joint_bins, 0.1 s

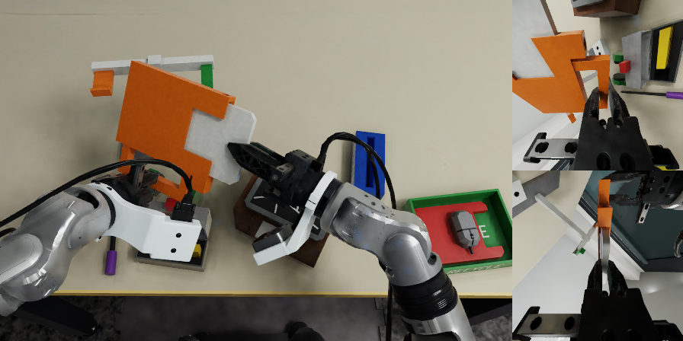R joints -35 -28 12 -9 -83 -42 9, 347 9 217, 57 82 -3, -56 41 72, 8. L joints -79 80 -77 -29 -10 29 -37, 335 127 149, 63 -29 -72, -66 29 -69, 15. Camera 78 -9 677, 46 -1 -89, -1 -100 0

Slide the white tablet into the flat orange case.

126 131 130 132 125 130 127 0 128 128 128 128 128 128 128 0
